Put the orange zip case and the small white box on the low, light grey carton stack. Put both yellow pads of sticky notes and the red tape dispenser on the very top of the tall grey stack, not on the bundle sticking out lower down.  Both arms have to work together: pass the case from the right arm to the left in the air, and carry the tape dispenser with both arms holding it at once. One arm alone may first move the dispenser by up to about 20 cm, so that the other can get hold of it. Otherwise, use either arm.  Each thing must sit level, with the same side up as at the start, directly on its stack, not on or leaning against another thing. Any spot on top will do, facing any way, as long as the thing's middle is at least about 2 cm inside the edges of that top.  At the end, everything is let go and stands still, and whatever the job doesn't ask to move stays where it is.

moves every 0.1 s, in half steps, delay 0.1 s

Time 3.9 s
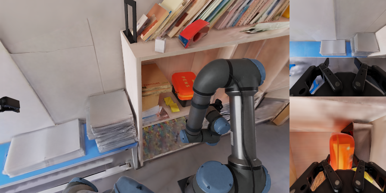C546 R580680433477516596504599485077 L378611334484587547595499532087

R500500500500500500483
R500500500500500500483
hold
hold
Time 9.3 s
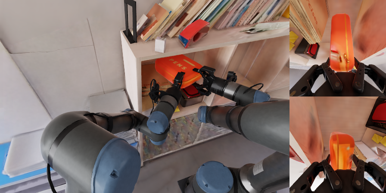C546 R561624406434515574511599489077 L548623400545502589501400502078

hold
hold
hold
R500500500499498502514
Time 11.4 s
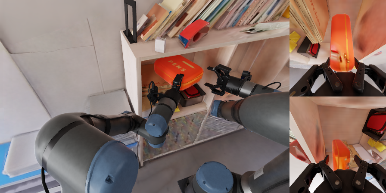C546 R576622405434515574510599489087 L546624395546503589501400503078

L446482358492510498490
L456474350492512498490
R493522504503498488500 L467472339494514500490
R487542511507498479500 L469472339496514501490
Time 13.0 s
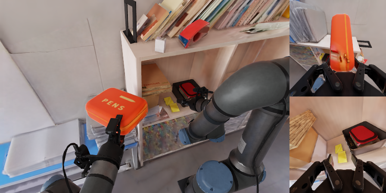C546 R558686417473559576596523516071 L474624338508516598492402517078

R480572491508498454500 L360530588496460499490
R481554493507498467500 L360534588497460497490
R486532515504500485500 L359540581497464497490
R486524529502500494500 L358544577497466497490
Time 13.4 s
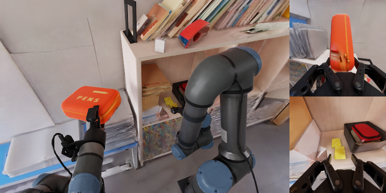C546 R555696416485560578598501518071 L451629352486518597487402516078

R492510529 L356548568496470499490
R496506509 L356554560497472497490
L355560551497476497490
L352564544497478497490
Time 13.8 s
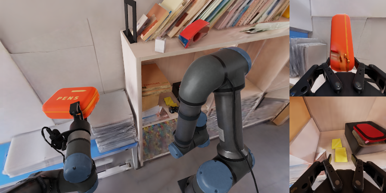C546 R554698420486560579598500518071 L426638364469520593482403515078

L353572532496480499490
L353576526497482497490
L356580514497484497490
L356584506497486497490
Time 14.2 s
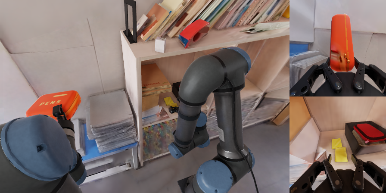C546 R554698420486560579598500518071 L399651370458522588479403515078

L361590495498490499490
L362594489498492499490
L367600480498492499490
L372600475499494502490
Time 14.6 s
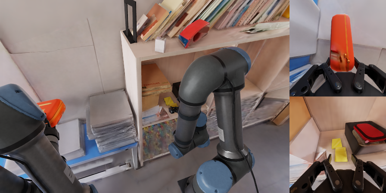C546 R554698420486560579598500518071 L374667370452524585477404514078

L381608463503496505490
L389612457506500508490
L402622446507500512490
L410624440509502515490
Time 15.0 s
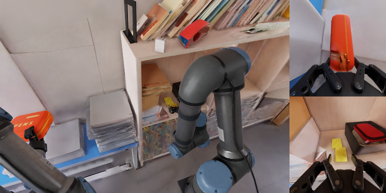C546 R554698420486560579598500518071 L353686363450520584480403512078

L425630431508502517490
L432630429508502517490
L450622438504502516490
L463612451500500515490
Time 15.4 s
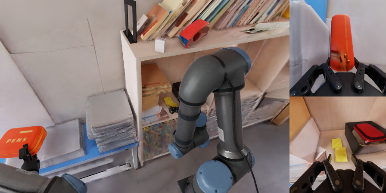C546 R554698420486560579598500518071 L339709351450510586491401507078

L484588475500500508490
L492570490
L501548498
L501542498
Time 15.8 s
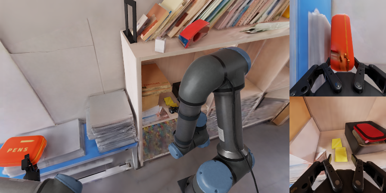C546 R554698420486560579598500518071 L336725347449507586496400506078

L501528498500500500514
L498520499500500500509
L498518499499500498509
L498524499
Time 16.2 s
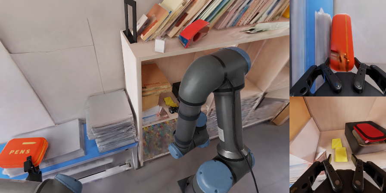C546 R554698420486560579598500518071 L336730347450507586496400506085

L501520498
L501514498
L501506498
hold
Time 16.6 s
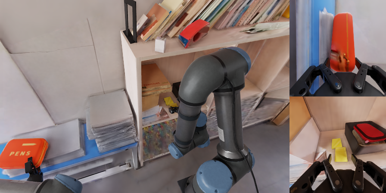C546 R554698420486560579598500518071 L336733347450508586496400507087

hold
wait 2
R500508508
R497514518
R494524531
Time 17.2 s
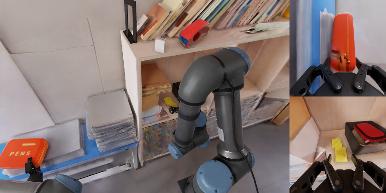C546 R554700421486560579598500517071 L336733347450508586496400507087

R492528537
R495530536
R496526530
R496520522
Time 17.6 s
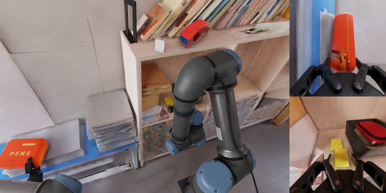C546 R553705427486560579598500517071 L336733347450508586495400507087

R495518517
R497510510500500500466
R498504506500500500466
R499500502500500500466
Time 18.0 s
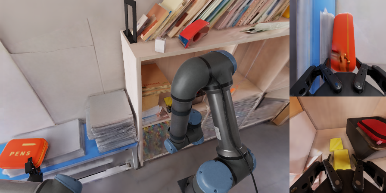C546 R552707429486560579598500517057 L336733347450508586495400507087

R499498502500500500480
R499500502500500500484
R499500502500500500484
R499500502500500500484
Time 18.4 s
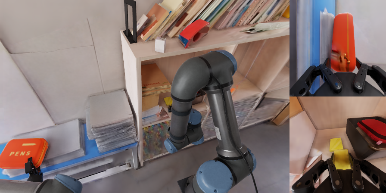C546 R552707429486560579598500517054 L336733347450508586495400507087

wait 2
R504486485
R506472469
R512464439
R512470422
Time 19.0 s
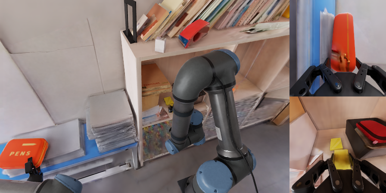C546 R553704426486560578598500517054 L336733347450508586495400507087

R505474433494498498490
R495474457488496499490
R482474475478494496490
R472478472474492495490
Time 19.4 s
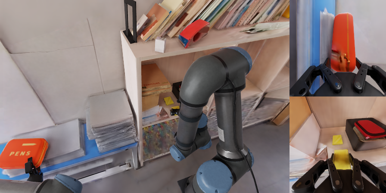C546 R553700415486565575598500519054 L336733347450508586495400507087

R462474463471490492490
R456474456470490494490
R438470435469488492490
R427470423471488492490
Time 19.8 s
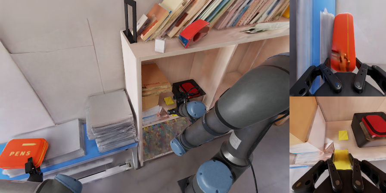C546 R545695406485580558597500526054 L336733347450508586495400507087

R405468411477488494490
R395472411483490495490
R382476412490490497490
R381478416496490499490
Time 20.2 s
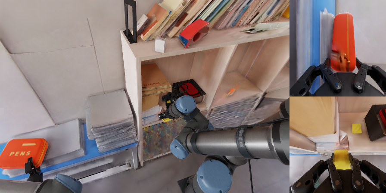C546 R530691392484587547595500532054 L336733347450508586495400507087

R377480423502490501490
R374482426505490503490
R367480439509492504490
R363480446511494505490
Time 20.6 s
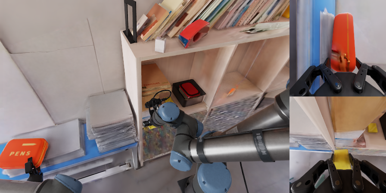C546 R505687376480586547592500539054 L336733347450508586495400507087

R358476476513494505490
R358478496515494506490
R361476534516496508490
R365476552518498509490
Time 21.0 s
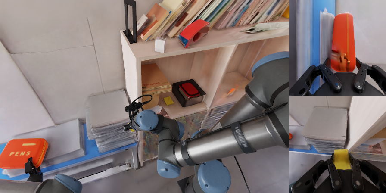C546 R482684374476581553591500541054 L336733347450508586495400507087

R377478578516498508490
R383482585517498506490
R392486600515496506490
R393488602514496508490
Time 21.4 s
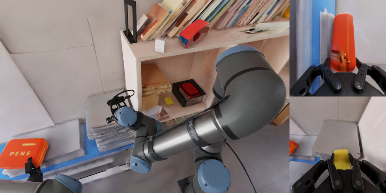C546 R457680389471573562590500543054 L336733347450508586495400507087

R400492608514496508490
R398494608514496508490
R404500609515496506490
R405502612514494508490
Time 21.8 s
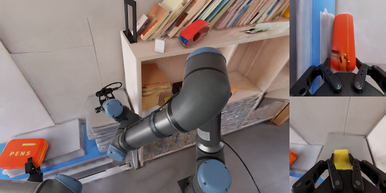C546 R438678409466565567589500545054 L336733347450508586495400507087

R419512599511496505490
R432516588509496504490
R455532561
R471540548
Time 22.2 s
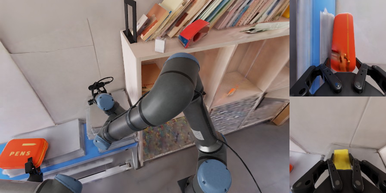C546 R426681424463561570588499547054 L336733347450508586495400507087

R485540527
R489532518
R496518507500500500516
R497508503500500500516
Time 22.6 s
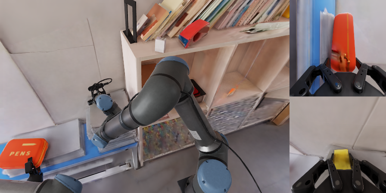C546 R423687429462560570588499548054 L336733347450508586495400507087

R500500500499500502516
R498500499499500502510
hold
hold
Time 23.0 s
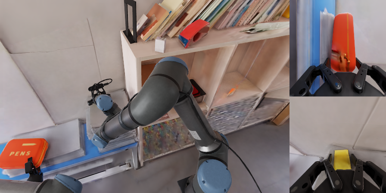C546 R423688429462560570588500548070 L336733347450508586495400507087

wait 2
R507480489 L511496480
R514462479 L523492460
R529444454 L534480441
R536442439499500498500 L536472439
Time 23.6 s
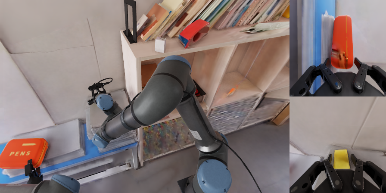C546 R425684427462560570588500548070 L338732342450508586495400507087

R562456413497502497500 L517452449501500504500
R578470396493504496500 L496440460499502510500
R596490384491504496500 L477408476494502521500
R600496385489504495500 L476386481492500529500
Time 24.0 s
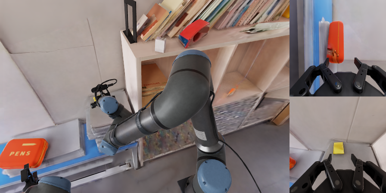C546 R436677411464563569589500546070 L341724334450506586499400507087

R605504389489504495500 L500366515493506535500
R607506389488504497500 L525364539494512538500
R613508397486502496500 L558370571496520538500
R620510403486500498500 L572378581496522538500
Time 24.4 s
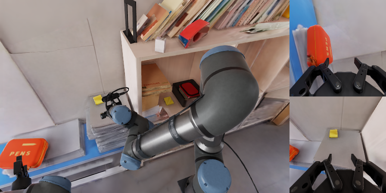C546 R455678391468569565590500544070 L342700337453500588521403511087

R632512422484500500500 L588388591499526535500
R636514436484498500500 L592394590497526534500
R645514475482498499500 L599398590500524531500
R646514503482496499500 L602400586500522531500
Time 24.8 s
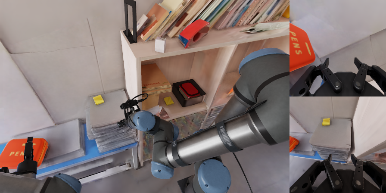C546 R479680377468576557590504544070 L357680353468492594543410507087

R647514540485498500500 L607400583501520529500
R641514555488498499500 L608402577498520531500
R634514574494498500500 L614402569496518530500
R630514579 L618402562497516528500
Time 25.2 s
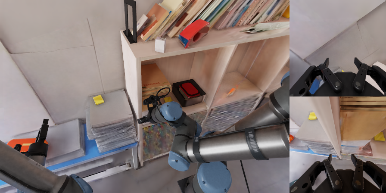C546 R505683384468581550589508545070 L376663367483488598560420501087

R627520584505500503500 L627404551497514528482
R626524586511502505500 L631404544495512528482
R616528586521504507500 L632404534493512527483
R610532584527508509500 L633402530493512527500
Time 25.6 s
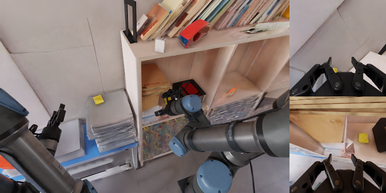C546 R528686400466578553589508545070 L399645377493489599572431497070

R583534577531512508500 L634402524493516527500
R562532572533514507500 L635404522491516527500
R535530565536516505500 L634400518491518529500
R526530560538518506500 L634400516491520529500
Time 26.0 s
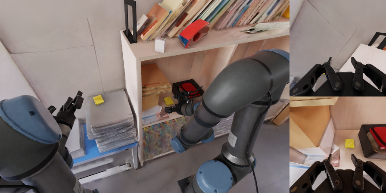C546 R544692416468562572592504538070 L426626382505496600583445493069

R507530560536518505500 L633398514490522530500
R499532560534516505500 L633400512489524528500
R490528555522510504500 L634398510486524529500
R487524550510504503500 L634398510487524528500
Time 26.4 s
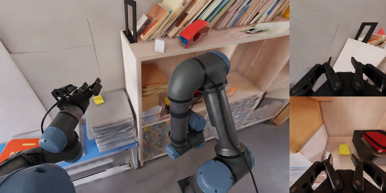C546 R545697425474546585595500530070 L447611384518504598590458485069

R489510528 L634398510486522529500
R495504513 L634402510486522529500
L635404512486522531500
L637408515484524529500
